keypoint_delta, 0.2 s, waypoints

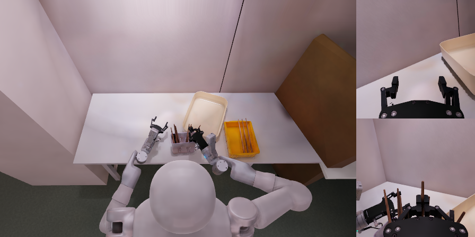R 70 957 551, -55 -14 82, 82 9 57, 4. L -106 1068 666, 39 -8 92, 90 26 -36, 69. Camera 1206, 0 84 54, 100 0 0

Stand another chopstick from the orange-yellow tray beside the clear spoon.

R490519493516505512510504505
